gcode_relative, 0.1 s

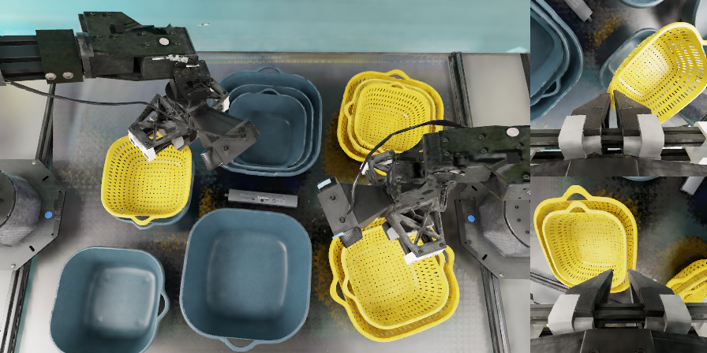R -24 -189 147, -17 -5 -98, 93 31 -18, 20. L 100 137 142, -17 16 -97, -69 68 23, 2. Camera -129 12 716, 29 -2 -96, 2 -100 3

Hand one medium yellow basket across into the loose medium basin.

T1 G91 G1 X0.7 Y-1.1 Z-3.2 A-0.1 B0.5 C0.3 S20.0
T2 G91 G1 X0.7 Y1.3 Z-0.8 A0.2 B0.0 C-0.5 S0.0
